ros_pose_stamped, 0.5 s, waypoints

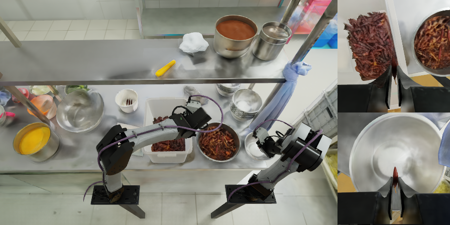R 233 -437 75, 50 22 -84, 66 -73 20, 9. L 272 -27 248, 65 -11 -75, -22 -97 -4, 9. Camera -171 48 1087, 54 1 -84, 0 -100 -2
right_pose: {position: {x: 0.2329, y: -0.4371, z: 0.0749}, orientation: {x: -0.885, y: -0.370, z: -0.282, w: 0.006}}
right_gripper: {position: 0.0088}
left_pose: {position: {x: 0.2723, y: -0.0272, z: 0.2482}, orientation: {x: 0.929, y: -0.111, z: 0.351, w: 0.020}}
left_gripper: {position: 0.0091}

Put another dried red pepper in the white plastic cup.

right_pose: {position: {x: 0.2421, y: -0.4320, z: 0.0459}, orientation: {x: -0.874, y: -0.388, z: -0.292, w: -0.002}}
right_gripper: {position: 0.0145}
left_pose: {position: {x: 0.2883, y: 0.0553, z: 0.2624}, orientation: {x: 0.917, y: -0.095, z: 0.386, w: 0.034}}
left_gripper: {position: 0.0061}
